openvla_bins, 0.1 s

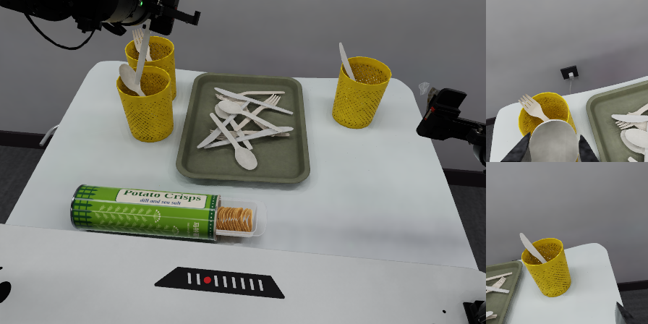R 286 -76 501, -1 -60 80, 97 19 16, 88. L -133 -231 567, 10 -33 94, 95 32 1, 30. Camera 507, 3 -68 -73

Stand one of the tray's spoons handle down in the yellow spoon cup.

128 128 128 128 128 128 255 123 126 129 132 132 119 0
